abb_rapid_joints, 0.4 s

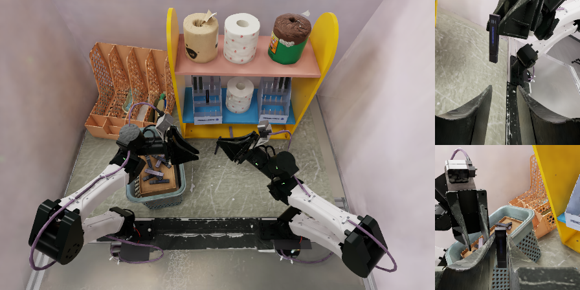R joints 39 51 25 43 -16 31, 218 -49 307, 55 78 28, 81 -42 -41, 13. L joints -26 63 35 34 63 -32, 191 39 276, 4 -100 5, -90 -1 44, 30. Camera -178 -8 951, 51 -3 -86, -1 -100 3
T_ROB_R: MoveAbsJ [38.6,50.8,24.8,42.8,-15.8,30.6], vmax, fine, tool0;
T_ROB_R: g_MoveTo 12.6;
T_ROB_L: MoveAbsJ [-25.8,63.3,35.3,34.4,62.7,-31.6], vmax, fine, tool0;
T_ROB_L: g_MoveTo 30.3;

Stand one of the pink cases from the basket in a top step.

T_ROB_R: MoveAbsJ [44.1,64.1,36.1,39.1,9.8,13.1], vmax, fine, tool0;
T_ROB_R: g_MoveTo 0.0;
T_ROB_L: MoveAbsJ [-25.2,55.4,40.5,0.7,57.4,-4.2], vmax, fine, tool0;
T_ROB_L: g_MoveTo 35.1;
